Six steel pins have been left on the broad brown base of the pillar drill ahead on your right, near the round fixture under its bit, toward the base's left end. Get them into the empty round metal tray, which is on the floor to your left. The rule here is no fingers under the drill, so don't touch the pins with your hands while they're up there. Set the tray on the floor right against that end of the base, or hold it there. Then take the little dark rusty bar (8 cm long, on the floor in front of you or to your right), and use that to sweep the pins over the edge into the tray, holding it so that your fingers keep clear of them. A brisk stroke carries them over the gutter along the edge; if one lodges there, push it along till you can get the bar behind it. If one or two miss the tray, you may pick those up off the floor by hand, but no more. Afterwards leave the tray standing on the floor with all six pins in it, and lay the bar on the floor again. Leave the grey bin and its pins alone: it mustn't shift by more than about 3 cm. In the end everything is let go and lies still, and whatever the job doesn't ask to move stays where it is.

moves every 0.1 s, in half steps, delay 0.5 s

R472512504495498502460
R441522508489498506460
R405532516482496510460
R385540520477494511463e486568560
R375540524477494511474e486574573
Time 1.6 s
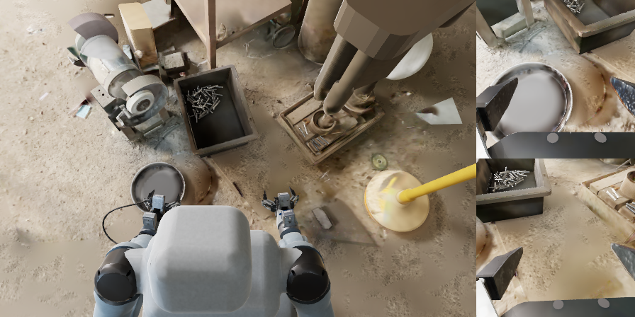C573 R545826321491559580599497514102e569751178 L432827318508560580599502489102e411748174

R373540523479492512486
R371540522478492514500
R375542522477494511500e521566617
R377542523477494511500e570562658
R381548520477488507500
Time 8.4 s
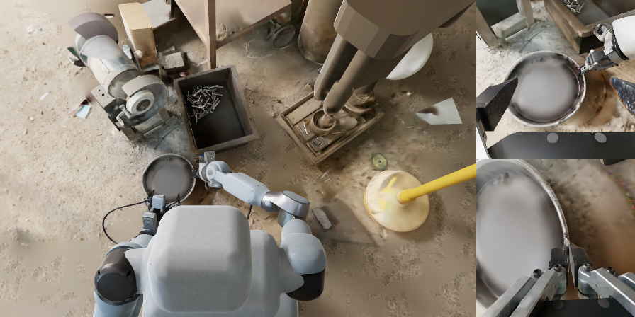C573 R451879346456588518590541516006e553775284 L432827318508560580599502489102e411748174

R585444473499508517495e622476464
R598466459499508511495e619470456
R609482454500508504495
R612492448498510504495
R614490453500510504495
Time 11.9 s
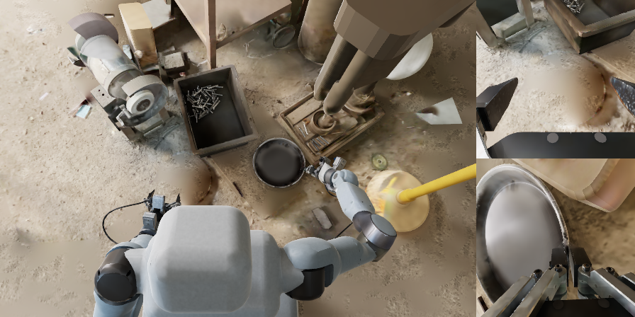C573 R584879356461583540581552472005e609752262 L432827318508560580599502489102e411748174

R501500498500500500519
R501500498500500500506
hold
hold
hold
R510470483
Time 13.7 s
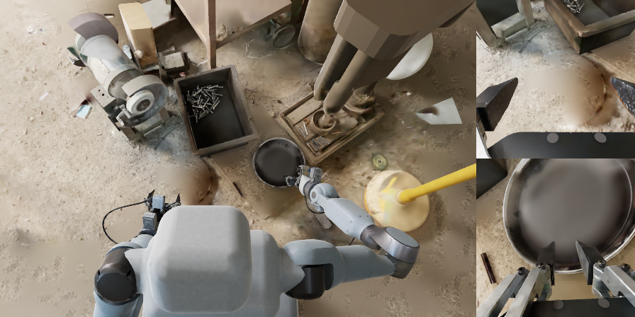C573 R555865340468583546595531510027e617743250 L432827318508560580599502489102e411748174

R380524449515472483500
R415518465509480489500
R446512479506486492500
R484506497505494494500e485514493
R491502500e493508492
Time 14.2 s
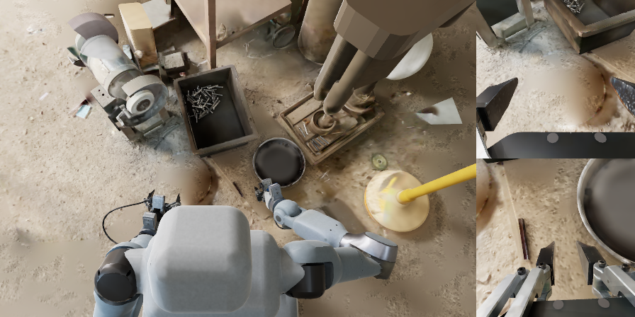C573 R521868328469580552591508541027e609755249 L432827318508560580599502489102e411748174

hold
hold
hold
hold
hold
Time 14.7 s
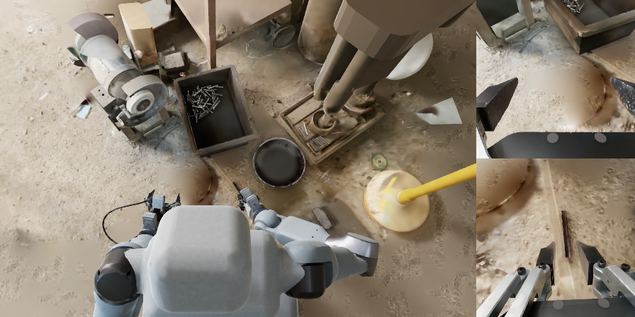C573 R509870322469579553586500551027e601763250 L432827318508560580599502489102e411748174

hold
R503520503500498500500
R504542506500496500500
R507550508500496500500
R508546506500496500500
R507534503
R505526503
R499512502
hold
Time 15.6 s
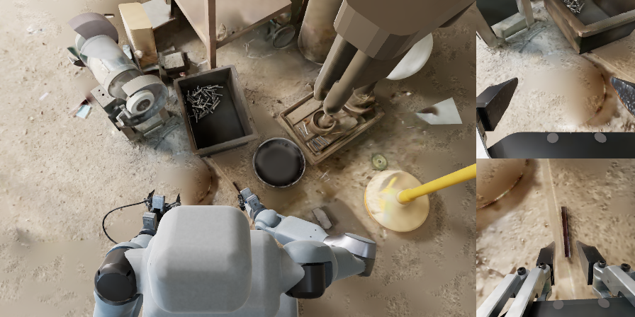C573 R509878323467579552585501553027e599764250 L432827318508560580599502489102e411748174

hold
hold
hold
R500500500500498500473
R500500500500500500473
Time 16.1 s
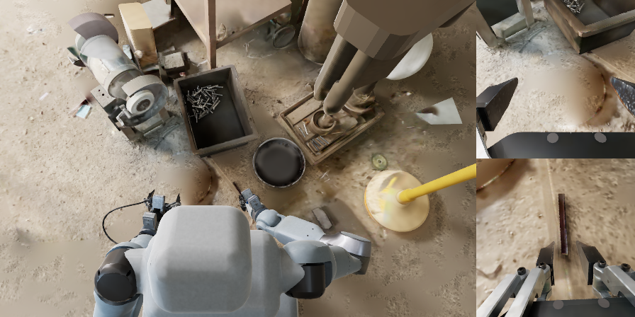C573 R510882324467579552585501553027e597766251 L432827318508560580599502489102e411748174

R502500501500500500482
R503500499500500500493
R501500498500500500493
R501500498500500500493
R500462500
R500424500
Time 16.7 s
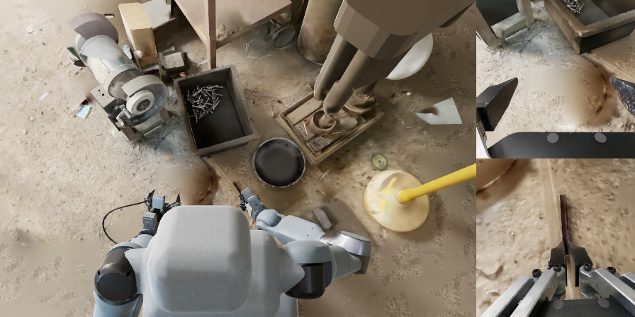C573 R509882324467579552584501554007e599765251 L432827318508560580599502489102e411748174

R497390503
R492376503
R507376508
R524382515e548446482
R572422531503500497493e550436481
R604458541507500494493
R633490546506500492493
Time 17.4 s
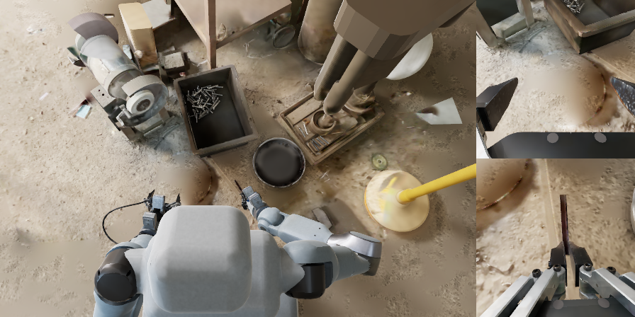C573 R511864323468580551585500553007e606758250 L432827318508560580599502489102e411748174

R635502547504498491493
R639504551504500491493
R639504553506500492493
R641504552506500492493e517460488
R642506550507500490493e512470488
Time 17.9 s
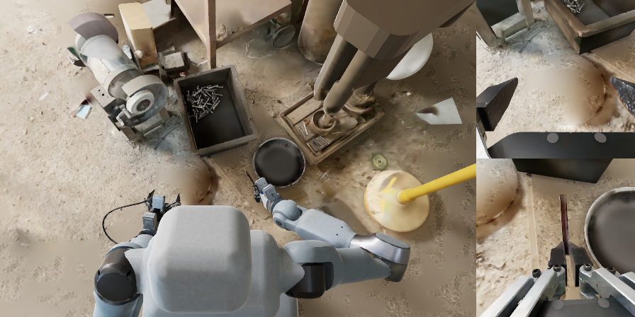C573 R529848330468579553584497554007e617743247 L432827318508560580599502489102e411748174

R643506548506502492493
R642508546504502491493
R646506552504502491493
R643502553506500492493
R639504557507500490493
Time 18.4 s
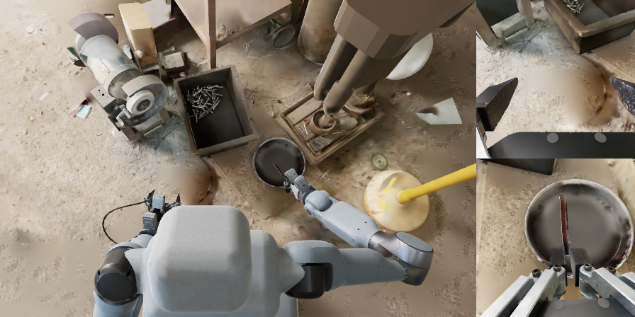C573 R562849342473578556583489555007e624730246 L432827318508560580599502489102e411748174

R634506564505502489493
R608508572502502490493
R590506577500504491493e478548528
R570506583500504491493e472554538
R562506590500506491493
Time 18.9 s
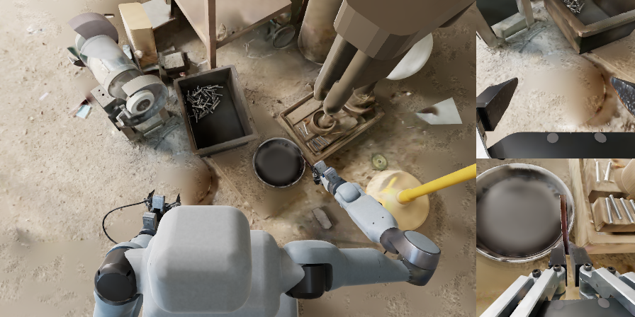C573 R595852352477578558581482556007e624728248 L432827318508560580599502489102e411748174

R547504575499504493493
R537502559501504494493
R522504528
R507502510
hold
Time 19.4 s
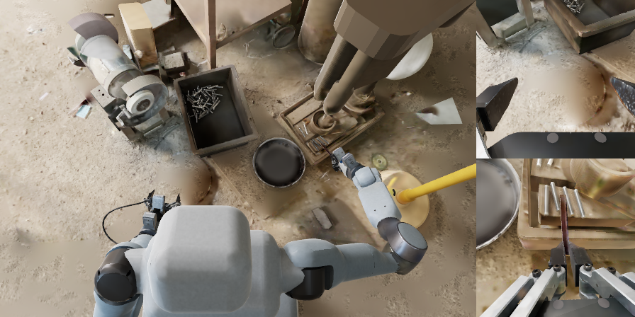C573 R616855372484580558580476555007e619737255 L432827318508560580599502489102e411748174

hold
hold
R498516504
R497530507499498502493
R496528505
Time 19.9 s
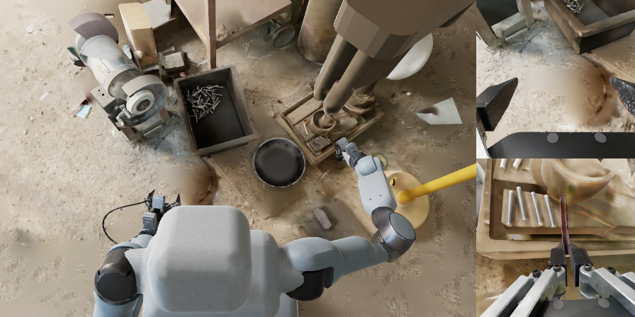C573 R620856377487580558580474554007e615742262 L432827318508560580599502489102e411748174

R505514503
R506504501
hold
R484502492
R466502489
R355504413471500529493
R256504341443500557493
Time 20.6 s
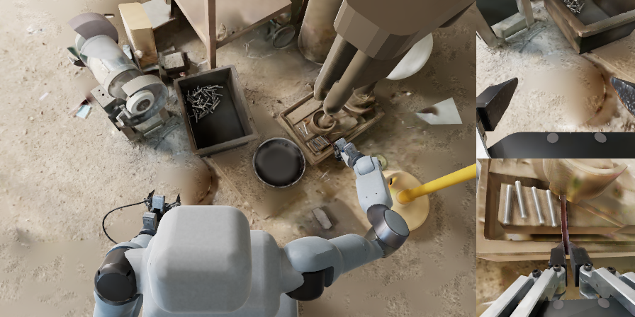C573 R619860378486580558580475555007e614744263 L432827318508560580599502489102e411748174

R311500384461494542493
R426496464491494514493e499506482
R509478537515500487493e499504488
R515462573528502478493
R509458599530500478493
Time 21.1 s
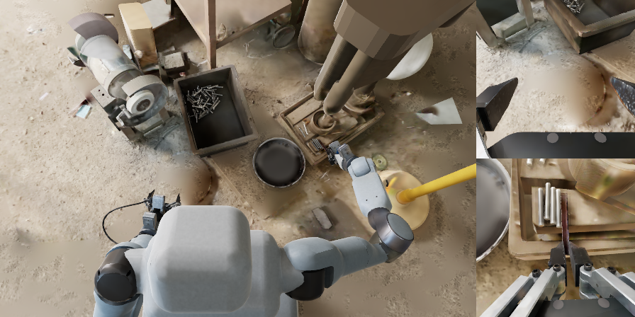C573 R591861360468587539583505556007e616742259 L432827318508560580599502489102e411748174

R519468606527498479493
R529482610519500482493
R536496603511502485493
R532500579506502492493
R526500558505502494493
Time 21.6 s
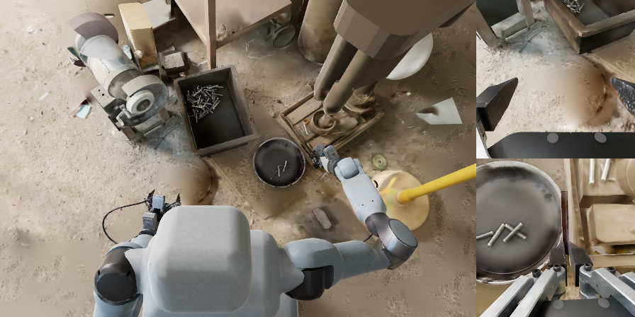C573 R590856369477584548582490556007e616743258 L432827318508560580599502489102e411748174

R520500529
R504500511
hold
hold
hold
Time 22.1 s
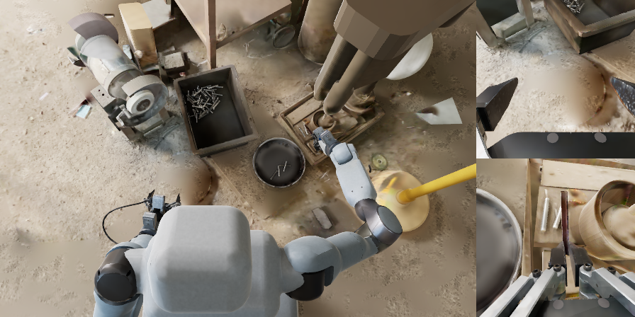C573 R596854390486581557580475555007e610748268 L432827318508560580599502489102e411748174

R504512502496502498493
R508528502492504494493
R504524502494502495493
R499514502
R504506502
R502502501
R384500422471502529493
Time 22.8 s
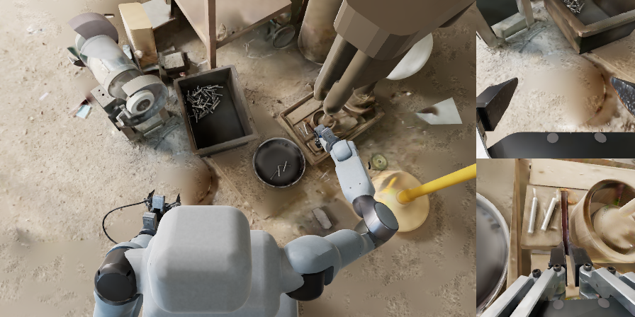C573 R598857392489583555580474554007e608749271 L432827318508560580599502489102e411748174

R270502345443502557493
R311498389463496542493
R433496465490496513493
R528492482504500500493
R550492464509500500493
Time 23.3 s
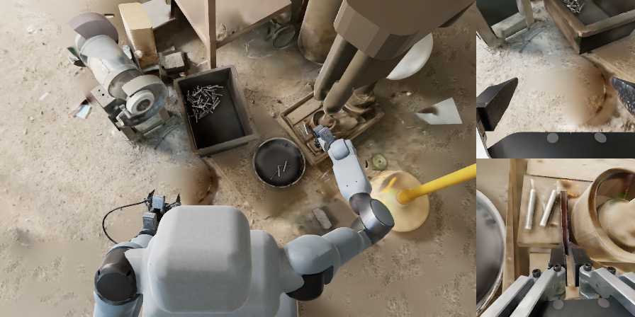C573 R585860382480588543584493554007e607750271 L432827318508560580599502489102e411748174

R571494436510502498493
R575494424512502499493
R568494428511500501493
R559496435509500500493
R541496455507500499493
